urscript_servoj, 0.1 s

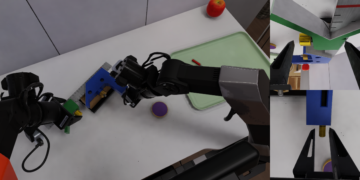R joints 47 123 -104 43 -10 16, 344 -1 87, 43 23 -87, 46 -89 0, 20. L joints -11 108 -85 46 -22 -130, 360 196 92, 21 -44 -87, 90 44 0, 77. Camera 91 90 687, 38 -17 -91, -40 -92 0
servoj([0.8242, 2.1403, -1.8203, 0.7434, -0.1812, 0.2871]) # right
rq_move(200) # right
servoj([-0.1990, 1.8917, -1.4819, 0.7950, -0.3912, -2.2613]) # left
rq_move(44) # left

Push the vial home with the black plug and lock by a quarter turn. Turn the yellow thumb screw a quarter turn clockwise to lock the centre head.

rq_move(196) # right
servoj([-0.1824, 1.8793, -1.6171, 0.9460, -0.3838, -2.2363]) # left
rq_move(37) # left
